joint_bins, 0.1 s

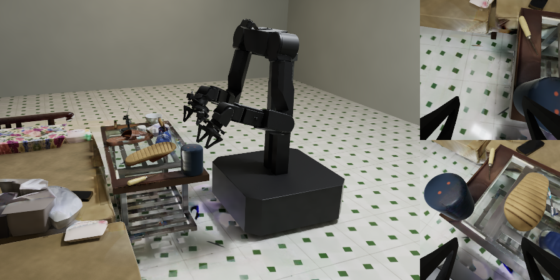R joints -17 -4 41 -96 -4 -12 68, 537 86 199, 59 36 -73, 52 -85 0, 79. L joints 10 -16 11 98 15 -1 -70, 573 363 186, 64 9 -77, 14 -99 0, 79. Torso joints 180. Base. Camera 1112 1898 794, -33 -88 -34, -94 35 0

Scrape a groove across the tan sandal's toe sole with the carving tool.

128 128 128 128 128 128 128 205 128 128 128 128 128 128 128 203 128 131 126 128
